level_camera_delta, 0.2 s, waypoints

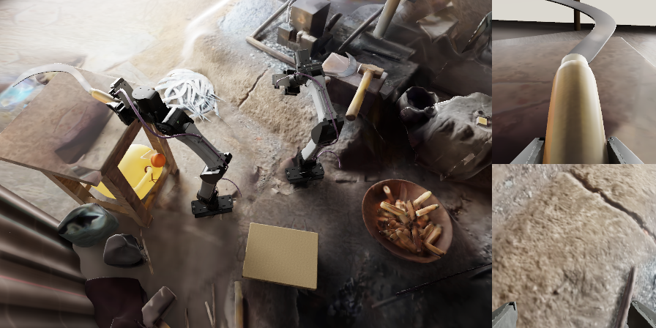R 179 934 1005, -41 78 47, -5 -54 84, 58. L -439 682 660, -90 9 43, 44 2 90, 32. Camera 1280, 0 85 52, 100 0 0

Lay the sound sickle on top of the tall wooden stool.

R500499500499500500499 L489499472502486500468
